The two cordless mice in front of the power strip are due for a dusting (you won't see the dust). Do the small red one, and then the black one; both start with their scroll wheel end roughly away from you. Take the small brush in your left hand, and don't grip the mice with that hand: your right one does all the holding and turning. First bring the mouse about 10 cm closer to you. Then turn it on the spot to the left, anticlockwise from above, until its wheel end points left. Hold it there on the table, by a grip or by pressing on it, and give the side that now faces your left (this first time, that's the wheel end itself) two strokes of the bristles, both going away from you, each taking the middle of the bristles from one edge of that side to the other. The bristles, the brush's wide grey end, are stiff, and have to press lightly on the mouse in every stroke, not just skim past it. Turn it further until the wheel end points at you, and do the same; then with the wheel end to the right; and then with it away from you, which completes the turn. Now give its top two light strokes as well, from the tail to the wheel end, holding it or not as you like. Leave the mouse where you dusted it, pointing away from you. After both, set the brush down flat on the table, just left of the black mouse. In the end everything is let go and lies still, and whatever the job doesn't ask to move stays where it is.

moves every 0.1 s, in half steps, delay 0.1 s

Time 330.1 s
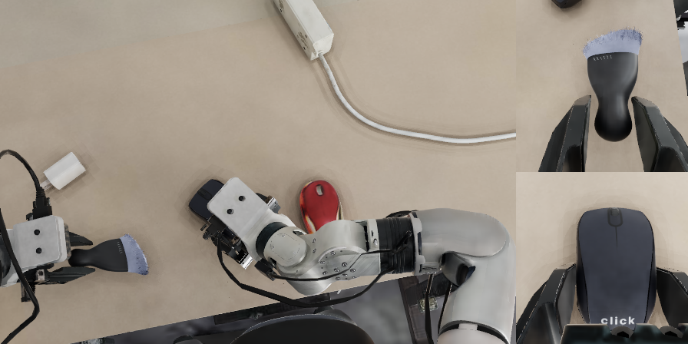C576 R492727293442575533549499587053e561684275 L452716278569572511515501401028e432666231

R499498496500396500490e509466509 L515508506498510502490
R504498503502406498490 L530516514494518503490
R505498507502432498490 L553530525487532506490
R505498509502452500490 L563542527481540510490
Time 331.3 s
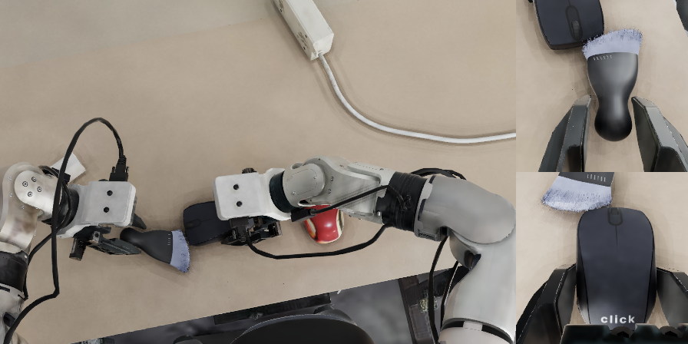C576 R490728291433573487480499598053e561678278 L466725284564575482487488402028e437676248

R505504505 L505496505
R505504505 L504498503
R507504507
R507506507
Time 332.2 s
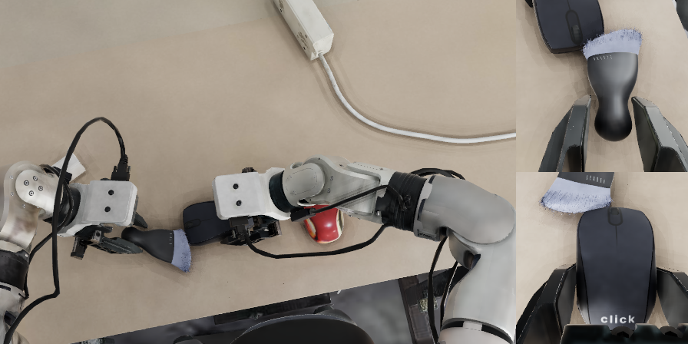C576 R490728291433573487480499598053e560678278 L467724284564574482486489402028e437676248

R505504505 L510498501
R505504505 L509500509
R507506507 L499500524502494502490
R507504507 L489502535502492502490e511494524
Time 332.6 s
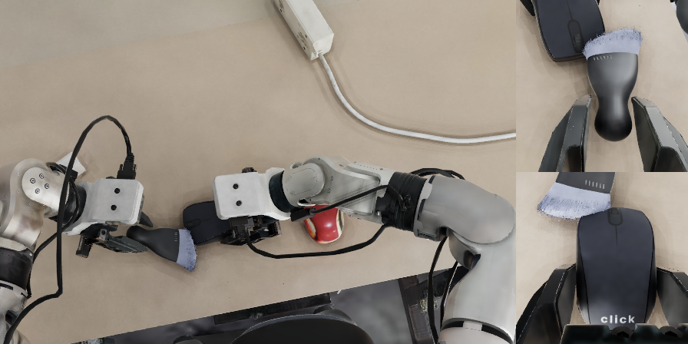C576 R490728291433573487480499598053e561678278 L468724285564575481485488402028e438676249

R506504503 L488502545504490503490e516494530
R506504503 L488502545504490501490
R504504501 L490504545504488501490
R504504501 L492502545506488499490
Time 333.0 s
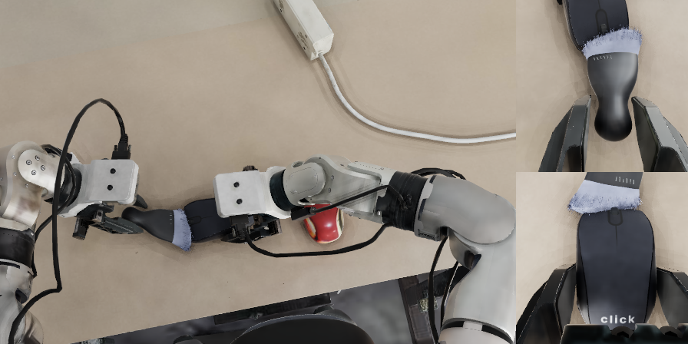C576 R490728292433573489481498598053e561678278 L466724292564576485490488401028e441676254

R504504501 L491500549506488501490
R502504498 L489500551508488501490
R502504498 L481490534506494501490
R503504496 L472482514
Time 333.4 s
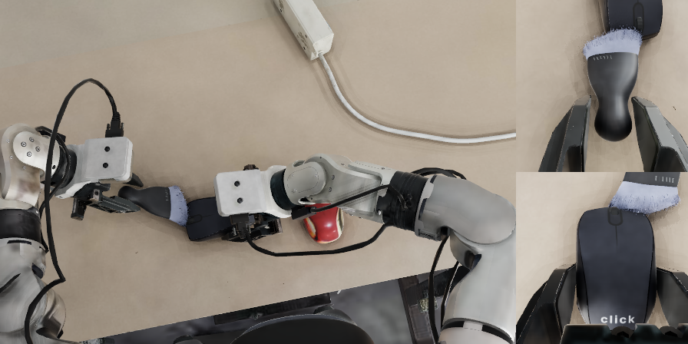C576 R491728292433574489482498598053e561678278 L465724300565576491496492400028e444676258

R503504496 L476480467498506500490
R502504498 L484486427492512501490
R504504499 L517508405490518499490
R502504498 L549530408490522497490
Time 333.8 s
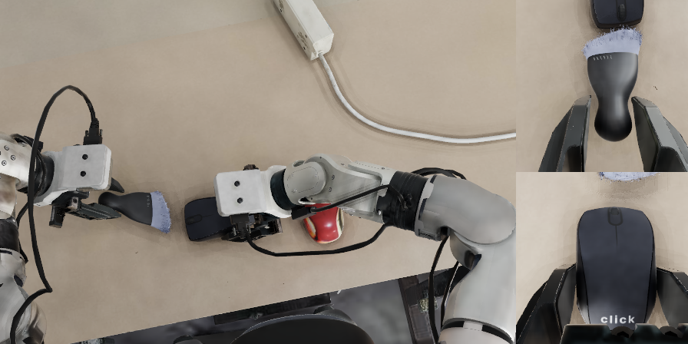C576 R491728292433574489482498598053e561678278 L461721291563576488492491401028e440673254

R503504496 L550526442492514497490
R502504498 L539512477496508497490
R502504498 L520504501498500500490
R502504498 L511502510e505490511
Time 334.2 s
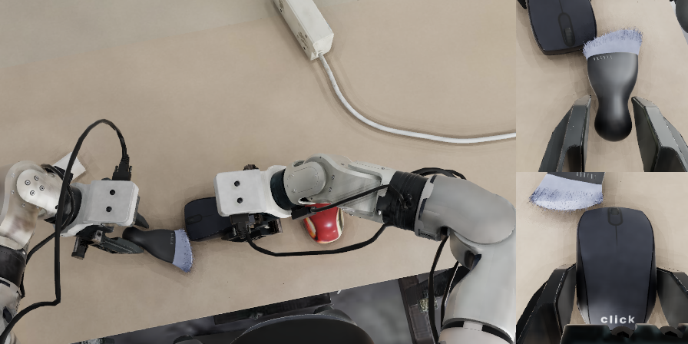C576 R491728292433574489482498598053e561678278 L468724284564574482486488402028e437672249

R503504496 L499502522502496502490e508492517
R503504496 L492504531502492502490
R503504496 L485506538502490502490
R502504498 L484500544504490501490
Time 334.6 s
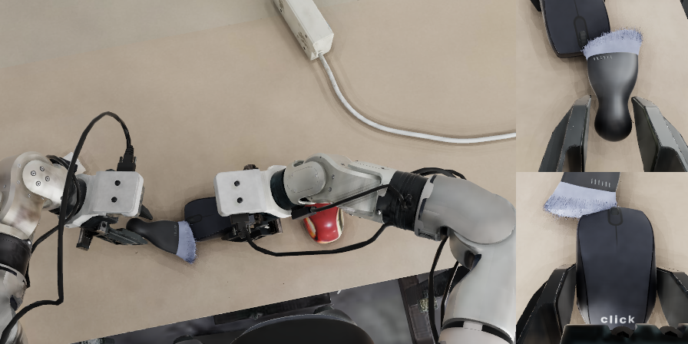C576 R491728292433574489482498598053e561678278 L468724288563575482487488402028e439672253

R502504498 L485498550506488501490
R502504498 L489496551508488499490
R502504498 L491496551508488499490
R502504498 L491496553508488499490
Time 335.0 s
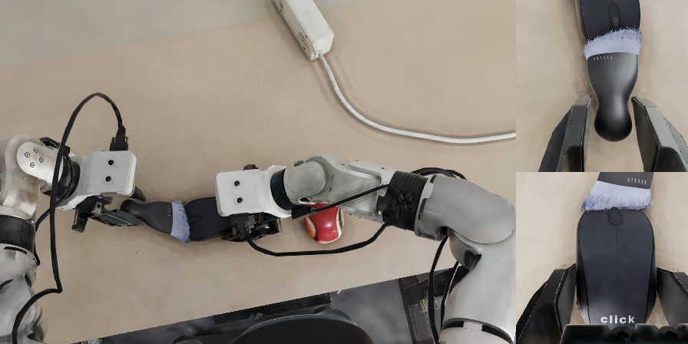C576 R491728292433574489482498598053e561678278 L465725295564576487493489401028e443674258

R502504498 L481486536506492501490
R503504496 L471478518504494501490
R503500496498500500521 L469472472504494497490
R503496496498500500521 L469476431505490495490
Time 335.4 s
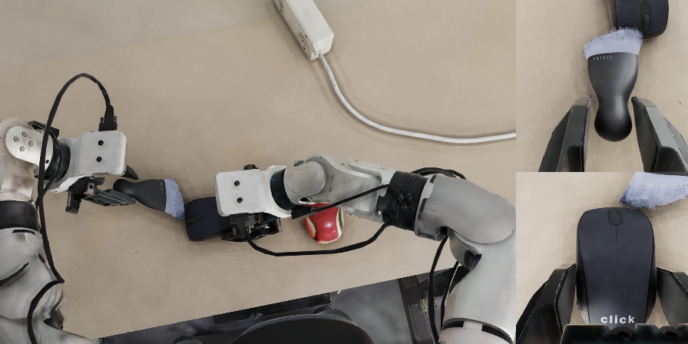C576 R492729292435575489483500599059e560677278 L461722299565576494498494400028e443674257

R496490499501500494515 L486488407503492490490
R492490499504498486500 L510500411504498486490
R490490499506500469500 L508504437506498489490
R490492497508500457500 L506502458505498493490
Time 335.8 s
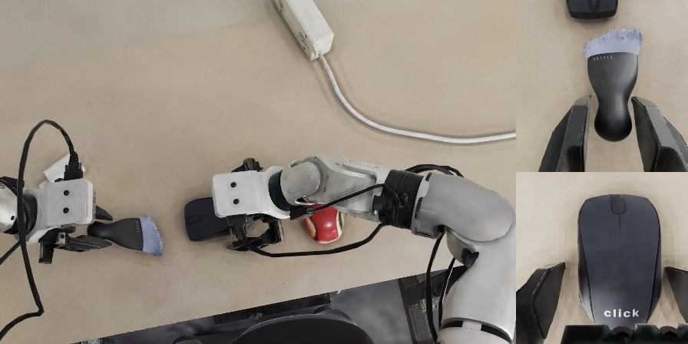C576 R492729292443582490482500598073e556675279 L457721283568574499504495400028e434668243

R492494499511500445500 L505500480505498495490
R496494501512502441500 L499502490
R497494506512504441500 L499502496
R501494508511506445500 L497504496
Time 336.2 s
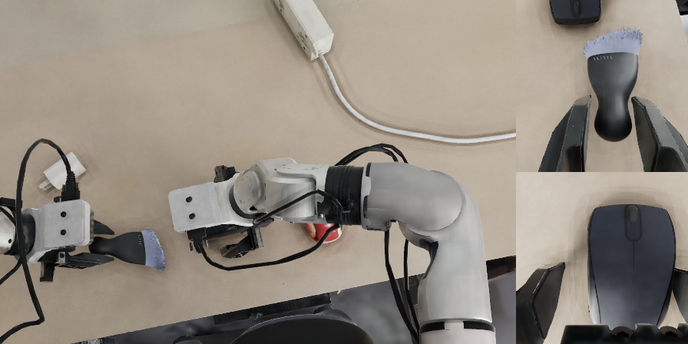C576 R489729290476597495479500598074e541668281 L458720282570572501504498400028e433667239

R501494510510506457500 L497504496
R500494512508506471500 L497504496
R500494512504506486500 L496502497
R498492512 L498502498
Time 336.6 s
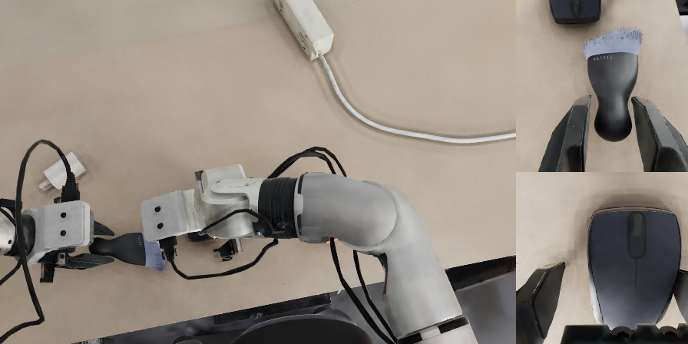C576 R490730289499600498481502598074e529665278 L458721281570572501504497400028e433667239

R496492512
R493492509
R491492509506498503500
R493492509506498503500
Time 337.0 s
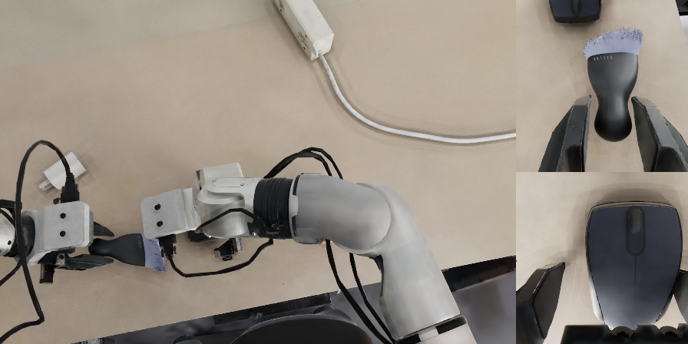C576 R490730290500600498483502598074e528665278 L458721281570572501504497400028e433667239

R493492509
R493494505
R496496503
R498498502
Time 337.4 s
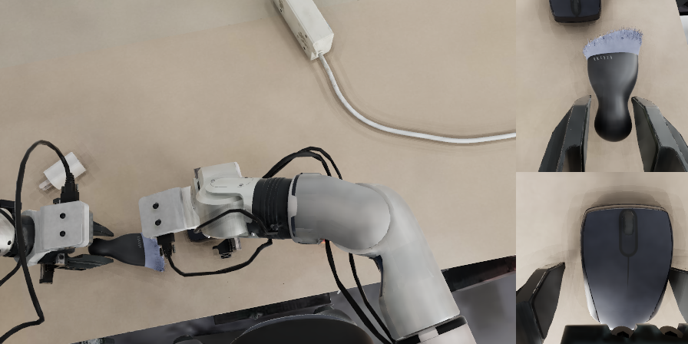C576 R490729290499600499482501598074e528665278 L458721281570572501504497400028e433667239

hold
hold
R499496504500504502466
R499496508498506502466
R499498506498506502480
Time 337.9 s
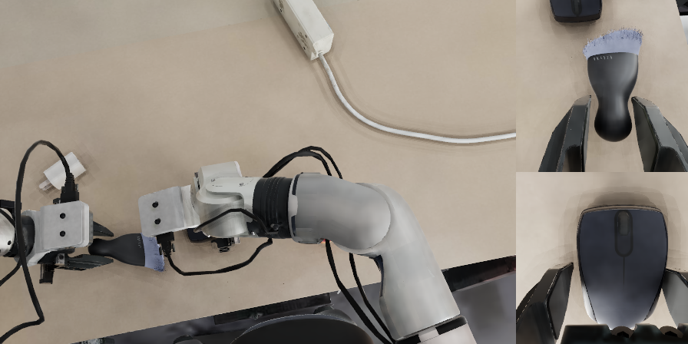C576 R489729291498600500483500599053e528664278 L458721281570572501505497400028e433667239

R500500502498504502487
R500500498500486500487
R500500498498472500487
R504500499500442498490
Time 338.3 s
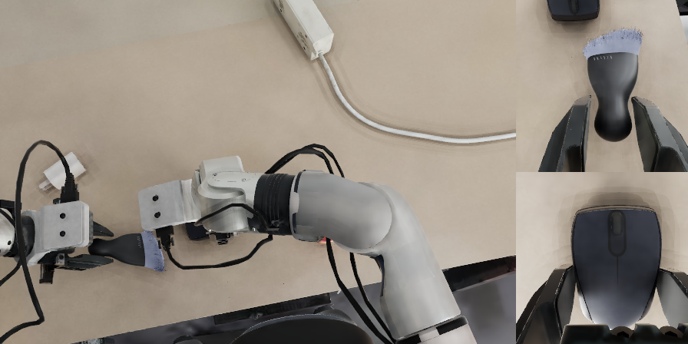C576 R489728292497600499478500598053e529664278 L458721281570572501505497400028e433667239

R504500497500420498490
R508500497500394498490
R509502495501380496490
R511502495503372496490
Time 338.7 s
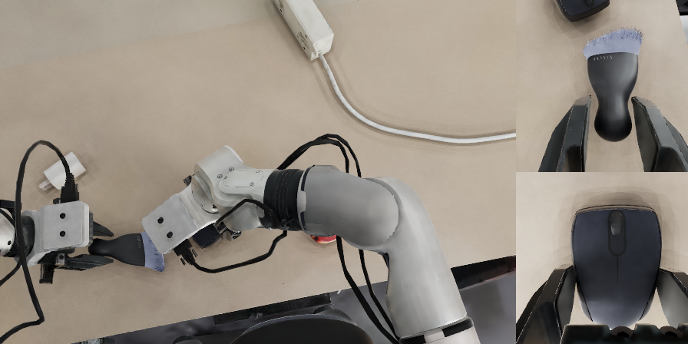C576 R489728291497600497430500571053e531662279 L458721281570572501505497400028e433667239

R512502498503372496490
R512502500502382498490e502524502
R512506500500394498490e492532497
R508504499500420498490
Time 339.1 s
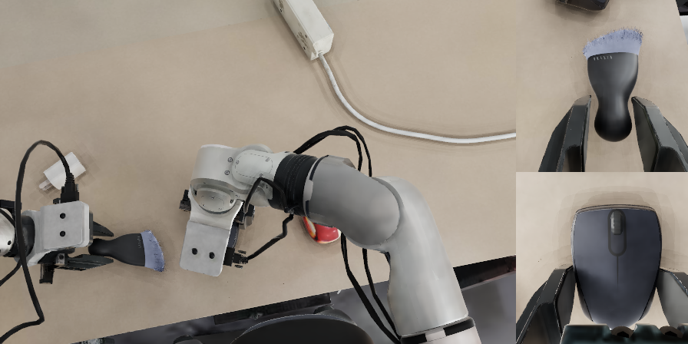C576 R491728290499600497400499506053e531663279 L458721281570572501505497400028e433667239

R504500501500442500490
R504502499498472500490
R503506496498490500490
R503506496498498500515
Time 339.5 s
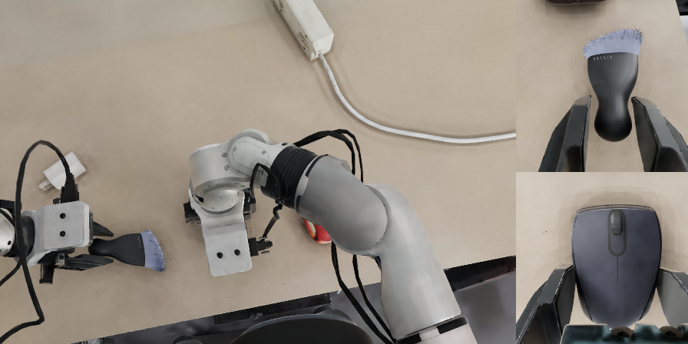C576 R491728291500600498402499481053e529666278 L458721281570572501505497400028e433667239

R501506496498500500515
R501506494496500499511
R501506496
R503504496
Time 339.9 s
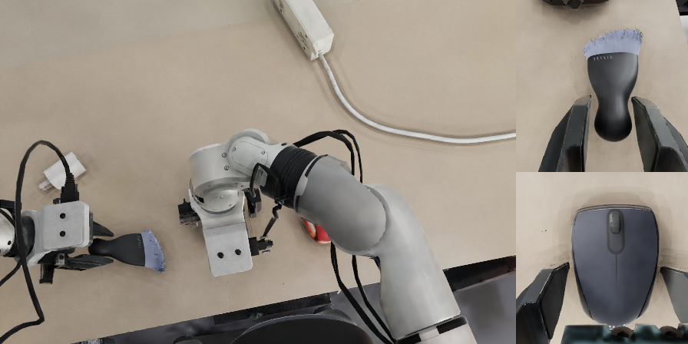C576 R491728291500600498402499481067e529666278 L458721281570572501505497400028e433667239

R502502498
R502502498
R501480496
R500456498
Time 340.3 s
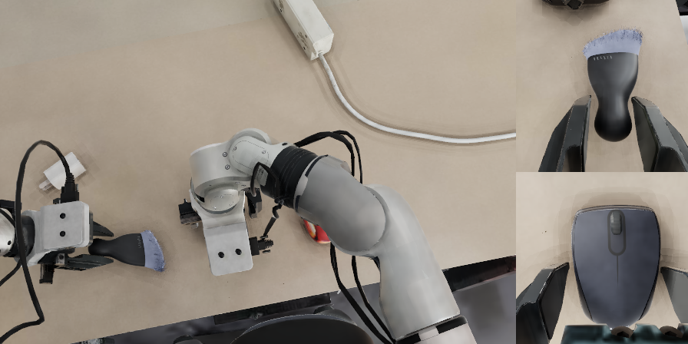C576 R492728291501600497402500481067e529665278 L458721281570572501505497400028e433667239

R496446499508502503500
R492452503513500506500
R492476499512500504460
R492494497506500503460
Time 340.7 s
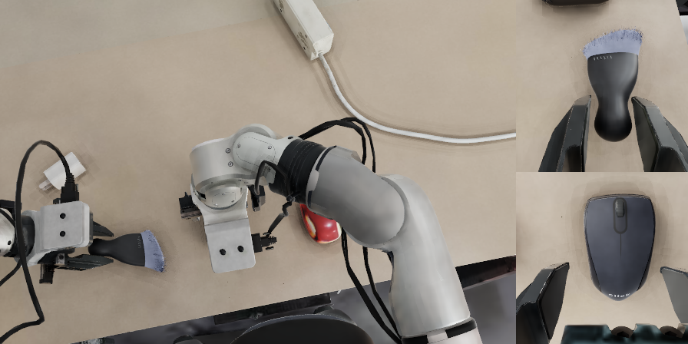C576 R492721291500600503402500481054e532660279 L458721281570572501505497400028e433667239

R494504499502500502466 L516504500496508501490
R496506501502500502485 L532506500494514503490
R497508504502500500495 L557510499489524507490
R499512504 L573514500485530508490
